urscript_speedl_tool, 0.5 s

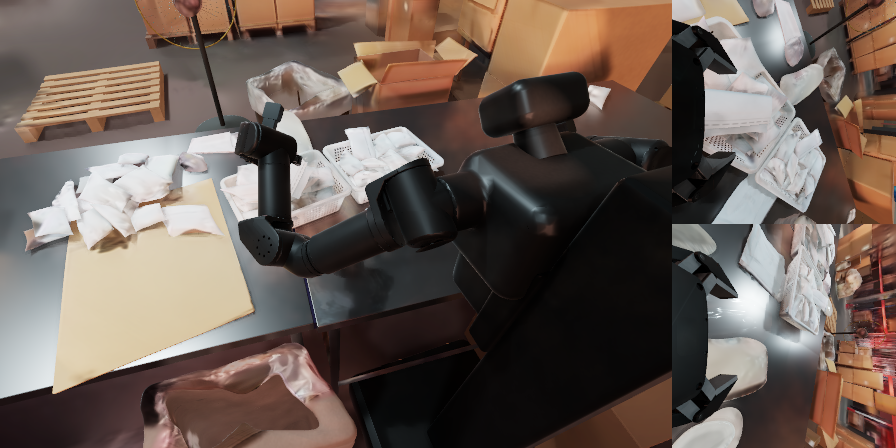R 650 704 950, -53 59 61, 76 1 65, 107. L -165 639 889, 20 72 66, 95 1 -30, 107. Camera 899, 0 72 69, 100 0 0

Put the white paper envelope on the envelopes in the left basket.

speedl(in_tool([0.000, 0.000, 0.000, 0.00, 0.00, 0.00]), a=5) # right
rq_move(0) # right
speedl(in_tool([0.001, -0.002, -0.003, 0.01, 0.00, 0.00]), a=5) # left
rq_move(0) # left
